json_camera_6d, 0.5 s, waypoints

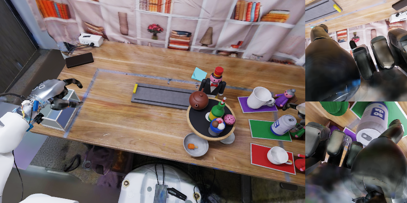R 624 88 859, -33 49 80, -9 83 -55, 92, tips 32 -116 241, 30 -227 240, 36 -145 142, 59 -145 137, 72 -151 118. L -289 -23 747, 46 20 87, -16 -94 30, 57, tips -50 140 227, -49 209 224, -21 160 127, 2 159 126, 18 171 111. Camera 884, 0 -55 -84
{"right": {"position": [0.624, 0.088, 0.859], "rotation": [0.938, 0.255, 0.233, -0.090, 0.832, -0.548], "gripper": 0.092, "thumb": [0.032, -0.116, 0.241], "index": [0.030, -0.227, 0.240], "middle": [0.036, -0.145, 0.142], "ring": [0.059, -0.145, 0.137], "little": [0.072, -0.151, 0.118]}, "left": {"position": [-0.289, -0.023, 0.747], "rotation": [-0.876, 0.273, 0.398, -0.159, -0.942, 0.297], "gripper": 0.057, "thumb": [-0.050, 0.140, 0.227], "index": [-0.049, 0.209, 0.224], "middle": [-0.021, 0.160, 0.127], "ring": [0.002, 0.159, 0.126], "little": [0.018, 0.171, 0.111]}}

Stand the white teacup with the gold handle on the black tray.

{"right": {"position": [0.594, 0.138, 0.773], "rotation": [0.900, 0.436, 0.005, -0.367, 0.765, -0.529], "gripper": 0.094, "thumb": [0.032, -0.116, 0.241], "index": [0.030, -0.227, 0.240], "middle": [0.036, -0.145, 0.142], "ring": [0.059, -0.145, 0.137], "little": [0.072, -0.151, 0.118]}, "left": {"position": [-0.289, -0.023, 0.747], "rotation": [-0.876, 0.273, 0.397, -0.158, -0.942, 0.297], "gripper": 0.060, "thumb": [-0.050, 0.140, 0.227], "index": [-0.049, 0.209, 0.224], "middle": [-0.021, 0.160, 0.127], "ring": [0.002, 0.159, 0.126], "little": [0.018, 0.171, 0.111]}}
